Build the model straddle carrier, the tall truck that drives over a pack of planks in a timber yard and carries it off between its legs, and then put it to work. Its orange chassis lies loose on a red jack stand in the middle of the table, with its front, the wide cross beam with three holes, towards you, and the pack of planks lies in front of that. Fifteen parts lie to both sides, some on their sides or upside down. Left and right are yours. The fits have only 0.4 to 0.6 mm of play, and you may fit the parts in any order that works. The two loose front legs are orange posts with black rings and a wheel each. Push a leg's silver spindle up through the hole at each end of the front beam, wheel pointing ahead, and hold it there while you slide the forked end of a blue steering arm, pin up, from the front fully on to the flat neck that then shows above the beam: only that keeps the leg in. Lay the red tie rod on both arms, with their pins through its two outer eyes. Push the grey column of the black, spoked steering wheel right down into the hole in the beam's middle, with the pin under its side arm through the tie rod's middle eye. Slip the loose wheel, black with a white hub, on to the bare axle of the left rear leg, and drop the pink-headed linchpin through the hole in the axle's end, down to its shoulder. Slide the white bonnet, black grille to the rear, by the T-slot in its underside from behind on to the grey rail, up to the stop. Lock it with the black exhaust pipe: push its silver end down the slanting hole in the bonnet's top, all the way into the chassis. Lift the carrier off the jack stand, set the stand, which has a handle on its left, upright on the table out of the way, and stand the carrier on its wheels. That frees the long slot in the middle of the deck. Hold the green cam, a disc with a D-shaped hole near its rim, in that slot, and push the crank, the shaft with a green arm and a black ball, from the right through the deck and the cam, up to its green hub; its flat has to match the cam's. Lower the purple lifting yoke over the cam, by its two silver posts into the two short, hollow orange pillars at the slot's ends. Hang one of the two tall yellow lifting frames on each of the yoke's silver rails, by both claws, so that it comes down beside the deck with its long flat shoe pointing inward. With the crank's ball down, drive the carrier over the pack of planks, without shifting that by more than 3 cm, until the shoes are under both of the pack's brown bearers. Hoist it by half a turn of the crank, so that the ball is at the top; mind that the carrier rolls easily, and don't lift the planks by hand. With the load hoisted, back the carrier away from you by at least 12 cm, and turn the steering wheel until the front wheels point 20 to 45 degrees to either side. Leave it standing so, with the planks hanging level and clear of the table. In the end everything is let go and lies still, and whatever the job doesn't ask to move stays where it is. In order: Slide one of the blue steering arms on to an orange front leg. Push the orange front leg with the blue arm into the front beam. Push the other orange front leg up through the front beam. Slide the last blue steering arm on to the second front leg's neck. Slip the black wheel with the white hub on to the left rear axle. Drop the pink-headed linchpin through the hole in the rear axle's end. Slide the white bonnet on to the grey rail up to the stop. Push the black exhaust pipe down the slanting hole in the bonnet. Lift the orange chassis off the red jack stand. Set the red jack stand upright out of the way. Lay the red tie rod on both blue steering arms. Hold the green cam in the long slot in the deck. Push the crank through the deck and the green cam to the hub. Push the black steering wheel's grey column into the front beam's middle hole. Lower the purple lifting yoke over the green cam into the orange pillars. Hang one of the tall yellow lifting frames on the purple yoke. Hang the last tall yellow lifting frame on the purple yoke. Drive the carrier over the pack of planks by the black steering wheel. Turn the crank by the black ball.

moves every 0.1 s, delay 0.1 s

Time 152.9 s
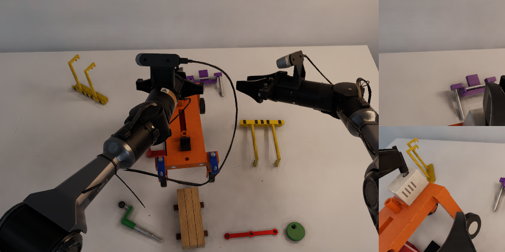C557 R531660383418532547557550566050 L492651385518542589598491485011

hold
hold
R498498501498502497500 L500500500500499500514
R495495503497505494500 L500499500500499500512
R489489503495509489505 L498497493500499500506
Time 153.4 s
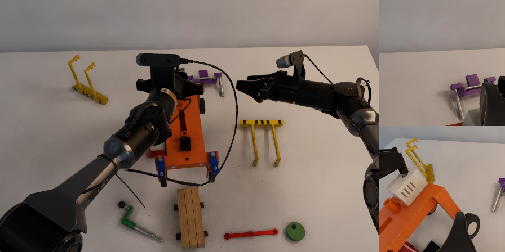C557 R531660384419533548558549565050 L492651385518541589598490485020

R484486502493511486505 L495494486
R477485495493511483513 L493489479500502501500
R474486488493511482511 L492485475501505502500
R473491482493510483515 L484491472501509505500
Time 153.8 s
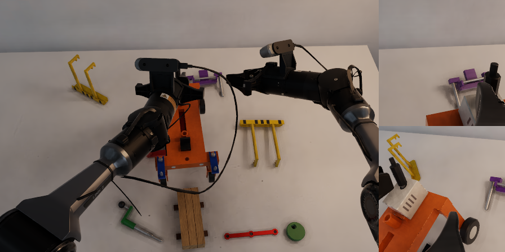C557 R525655383430548553572542556062 L492650380519542589598491484023

R473496479493509484510 L478500469500512507500
R482499485495507488505 L482503477500511506500
R486501487496507490510 L477509482500510506508
R487501487496507491510 L475514482500510506508
